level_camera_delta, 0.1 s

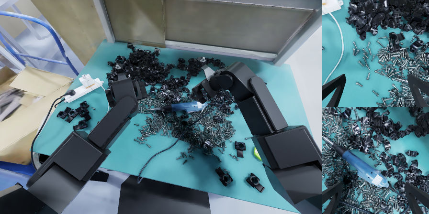R 168 474 350, -29 90 33, 76 0 65, 99. L -136 499 337, -15 88 45, 95 0 31, 99. Base. Camera 629, 0 87 49, 100 0 0

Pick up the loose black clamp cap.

R500500500500500500499 L500500500500500500499 B509495502
